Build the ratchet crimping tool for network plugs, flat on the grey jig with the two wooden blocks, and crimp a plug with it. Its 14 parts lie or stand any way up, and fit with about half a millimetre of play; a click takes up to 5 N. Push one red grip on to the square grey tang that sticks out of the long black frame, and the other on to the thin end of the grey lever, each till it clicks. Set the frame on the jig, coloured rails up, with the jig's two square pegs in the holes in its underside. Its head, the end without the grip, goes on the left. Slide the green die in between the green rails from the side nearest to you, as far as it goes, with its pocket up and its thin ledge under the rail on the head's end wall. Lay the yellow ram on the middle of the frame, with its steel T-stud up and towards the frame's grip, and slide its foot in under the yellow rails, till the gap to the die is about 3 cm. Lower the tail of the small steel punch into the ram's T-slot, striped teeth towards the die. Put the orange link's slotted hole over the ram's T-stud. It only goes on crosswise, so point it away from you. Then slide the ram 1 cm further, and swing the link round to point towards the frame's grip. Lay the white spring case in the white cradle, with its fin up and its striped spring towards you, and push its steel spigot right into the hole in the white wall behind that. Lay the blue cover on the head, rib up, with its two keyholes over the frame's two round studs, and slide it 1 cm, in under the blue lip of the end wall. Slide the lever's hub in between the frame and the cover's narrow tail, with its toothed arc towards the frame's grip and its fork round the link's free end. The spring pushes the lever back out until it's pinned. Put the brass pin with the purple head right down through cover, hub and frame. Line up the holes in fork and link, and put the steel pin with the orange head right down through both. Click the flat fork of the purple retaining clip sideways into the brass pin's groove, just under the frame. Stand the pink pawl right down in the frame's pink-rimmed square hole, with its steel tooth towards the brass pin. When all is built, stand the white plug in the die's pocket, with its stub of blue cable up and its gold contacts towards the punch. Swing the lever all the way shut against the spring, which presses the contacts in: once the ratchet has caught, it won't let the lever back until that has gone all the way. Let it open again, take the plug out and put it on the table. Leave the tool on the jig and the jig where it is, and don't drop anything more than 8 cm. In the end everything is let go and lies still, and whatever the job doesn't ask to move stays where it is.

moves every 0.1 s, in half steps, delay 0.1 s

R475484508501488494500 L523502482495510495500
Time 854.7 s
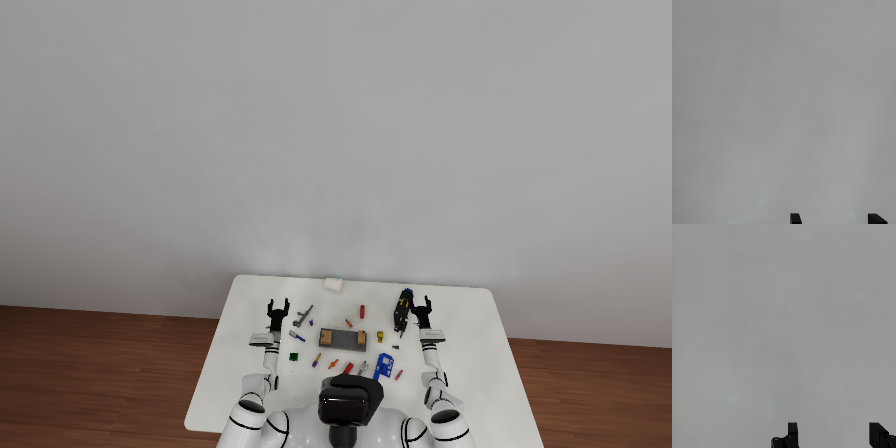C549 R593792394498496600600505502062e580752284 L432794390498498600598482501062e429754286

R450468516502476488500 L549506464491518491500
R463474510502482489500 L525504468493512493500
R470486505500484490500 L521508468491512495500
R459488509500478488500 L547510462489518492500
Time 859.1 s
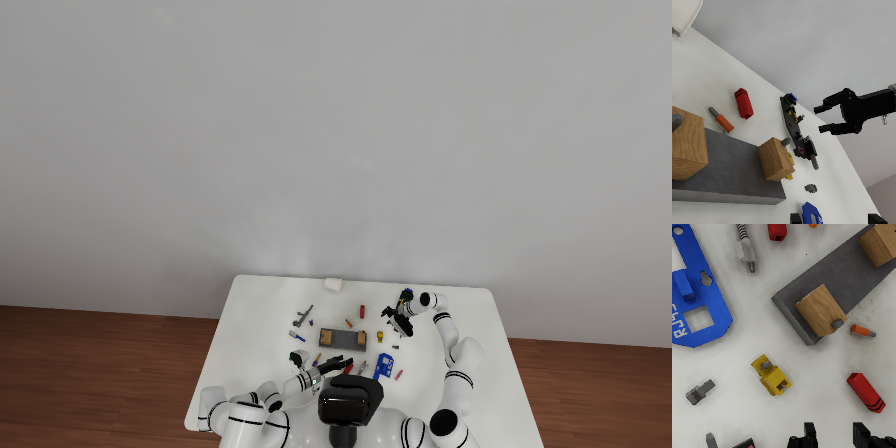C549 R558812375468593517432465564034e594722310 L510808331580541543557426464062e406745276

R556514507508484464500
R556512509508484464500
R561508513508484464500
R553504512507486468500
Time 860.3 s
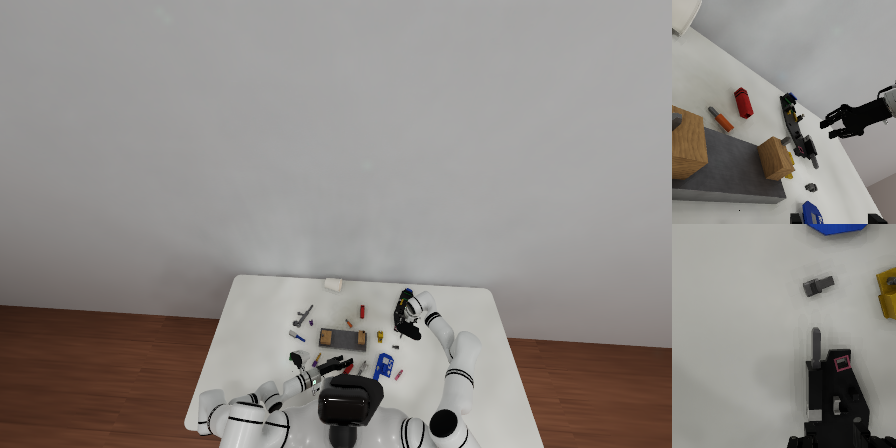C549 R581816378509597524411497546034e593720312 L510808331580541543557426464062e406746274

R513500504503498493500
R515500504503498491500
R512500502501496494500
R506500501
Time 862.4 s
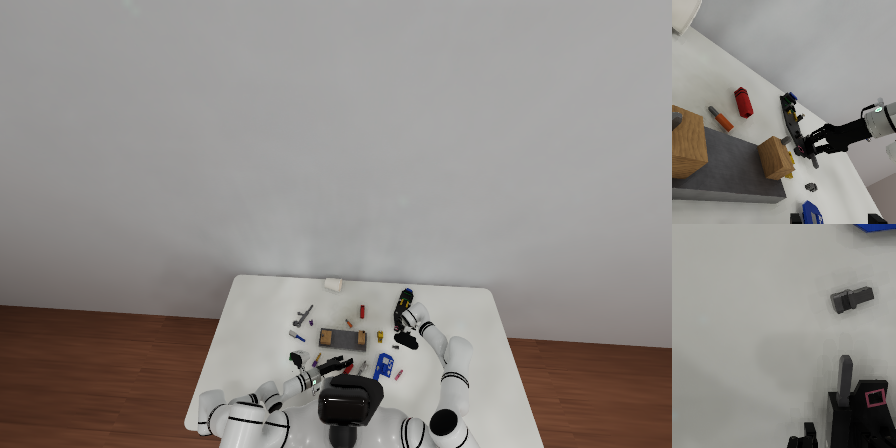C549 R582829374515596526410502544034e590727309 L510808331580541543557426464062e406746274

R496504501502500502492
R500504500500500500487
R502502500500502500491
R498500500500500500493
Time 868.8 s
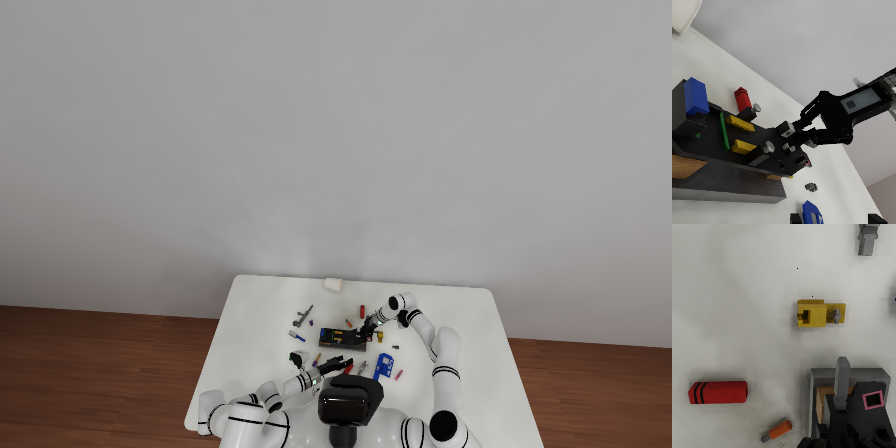C549 R529816363465594503490499401014e581723316 L510808331580541543557426464062e406746274

R500506502
R500510502
R500514502
R500514502
R500508502
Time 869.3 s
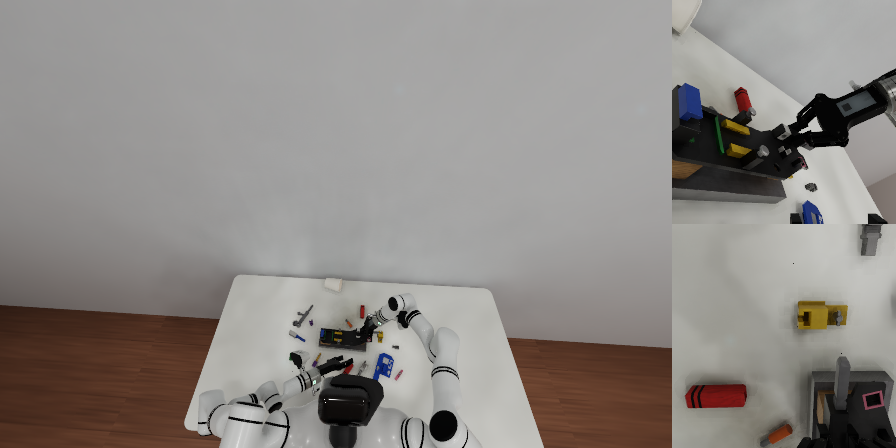C549 R529818363465594503490499401014e580723316 L510808331580541543557426464062e406746274

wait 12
R500502502
R500500502
R500500502500500500514
R500500502500500500508
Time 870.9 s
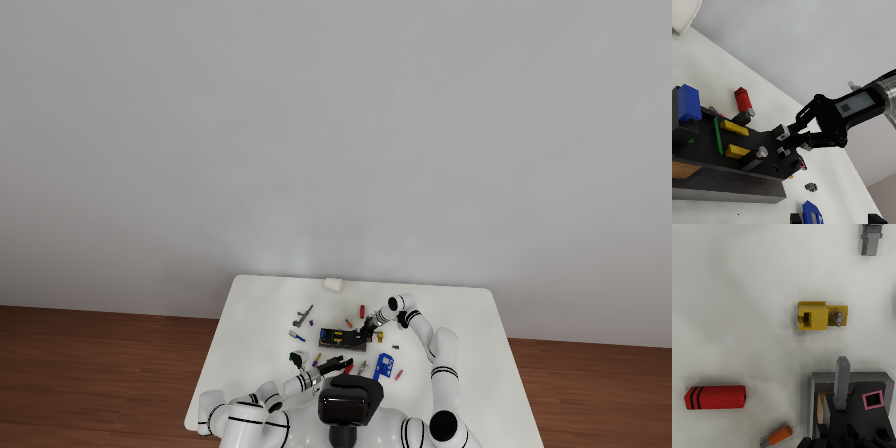C549 R529818363465594503490499401015e579723316 L510808331580541543557426464062e406746274

R500500502500500500506
hold
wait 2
R500490500
R500478498
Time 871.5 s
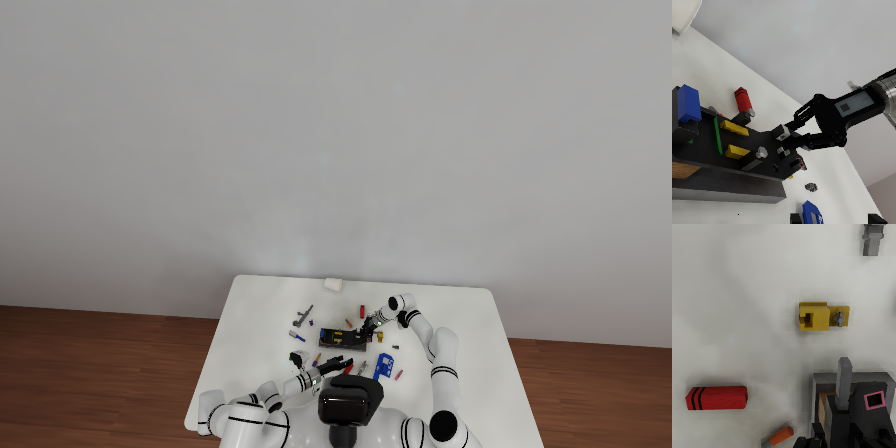C549 R529818363465594503490499401022e580723316 L510808331580541543557426464062e406746274

R502462500
R504452501
R507468503
R503488504
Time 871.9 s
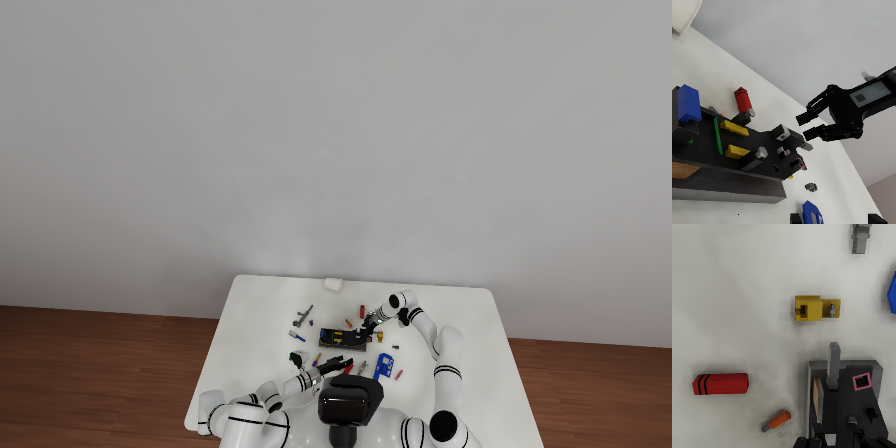C549 R529810364465594503490499401022e582720316 L510808331580541543557426464062e406746274

R504500499
R502500498
hold
hold
R504502499
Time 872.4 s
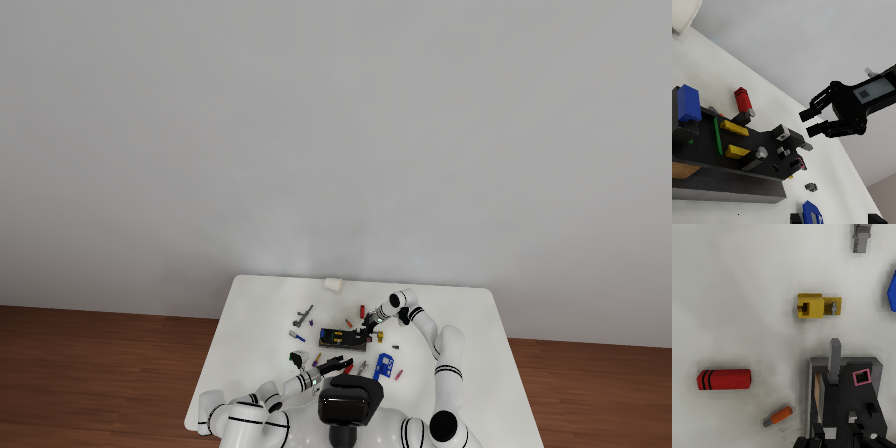C549 R529810364465594503490499401022e583720316 L510808331580541543557426464062e406745274

hold
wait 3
R491504481503488495500 L472492502499498504500
R480510463507478491500 L442482503499494508500
R479506471505484495500 L448488504499494506500
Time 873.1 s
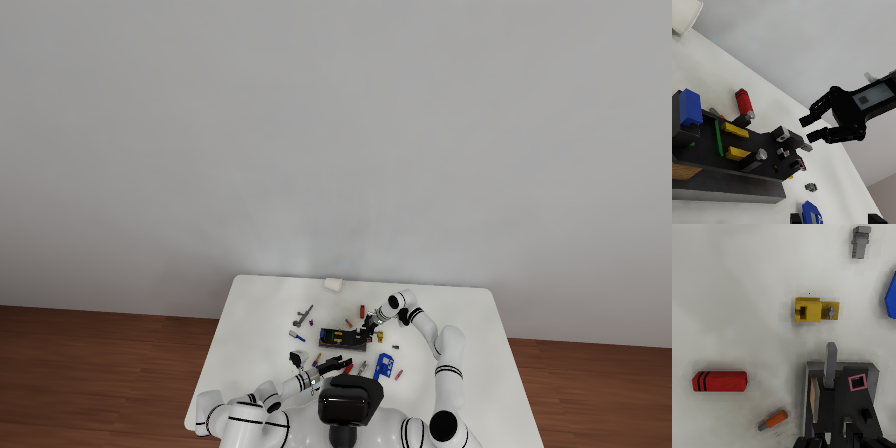C549 R528811360468595502497501400022e583720316 L505805332579542545559427465062e403743273

R482506475506484497506 L447492500497494507500
R483510468507480495506 L440484503497494509500
R476508463507478493500 L430482505500494510500
R476508463507478493505 L428484503498494511500
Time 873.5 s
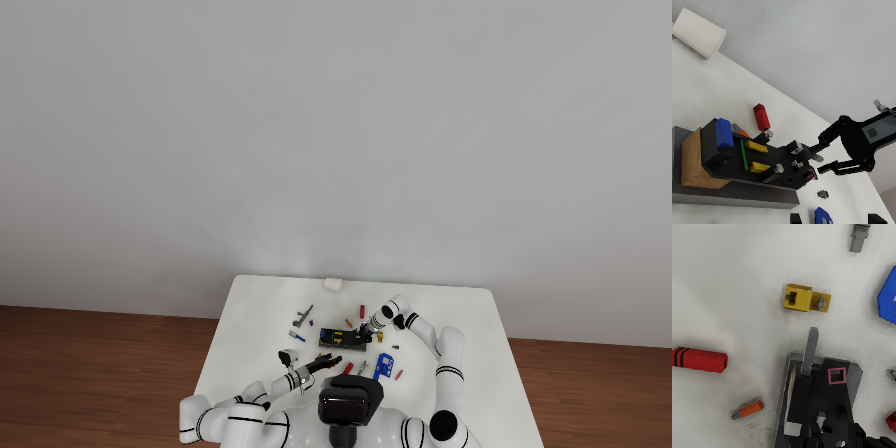C549 R525813353472596502510505401027e584721315 L494802332575546547563430468062e396736268

R472508462507476493500 L426482504498492511500
R472508464505478495500 L428484503498494511500
R472506464505478495500 L429484499498494511500
R474508464505476493500 L426480504500492510500
